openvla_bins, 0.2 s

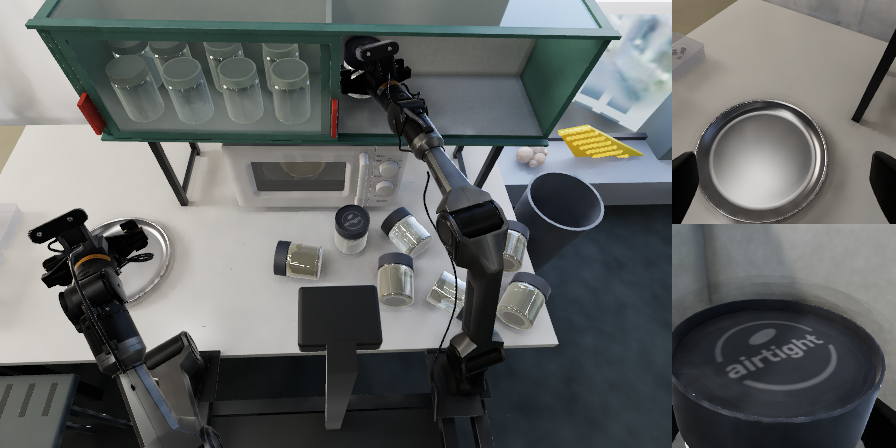R 62 -362 903, -34 -68 64, 94 -28 21, 98. L -429 31 714, -47 -30 83, 83 -46 30, 98. Camera 918, 2 -54 -84

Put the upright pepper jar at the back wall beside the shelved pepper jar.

137 152 115 128 132 128 254 128 128 128 128 128 128 255
